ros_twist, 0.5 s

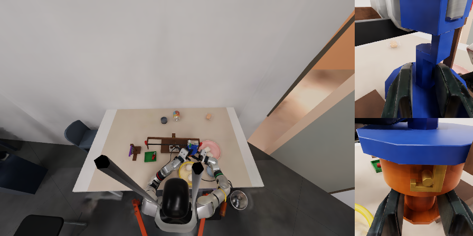R 365 -93 114, 42 91 -5, 91 -42 -1, 32. L 365 -91 191, 75 -66 -2, -66 -75 -3, 20. Camera -71 -6 1077, 63 2 -78, 3 -100 0

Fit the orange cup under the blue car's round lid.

right_twist: {linear: {x: 0.002, y: 0.000, z: 0.008}, angular: {x: 0.02, y: -0.02, z: 0.00}}
right_gripper: {position: 0.045}
left_twist: {linear: {x: 0.000, y: -0.002, z: 0.000}, angular: {x: 0.00, y: -0.01, z: 0.00}}
left_gripper: {position: 0.032}
